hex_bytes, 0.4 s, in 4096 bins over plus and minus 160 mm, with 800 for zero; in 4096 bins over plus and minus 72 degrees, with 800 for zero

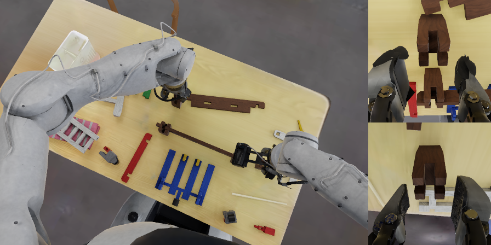R 266 843 69, 0 100 1, 30 -1 96, 47. L -26 831 294, 2 100 -3, 92 -3 -39, 46. Camera 920, 0 97 24, 100 0 0

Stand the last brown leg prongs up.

8047FF92F8008008009DE8008008008008008009C5
